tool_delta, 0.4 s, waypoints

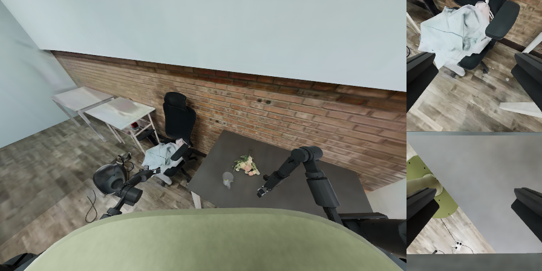R 348 729 262, -13 99 -8, 89 15 43, 78. L -403 783 468, 1 67 74, 100 -2 0, 78. Base. Camera 931, -2 69 73, 100 2 0

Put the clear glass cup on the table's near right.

R500500500 B520503518
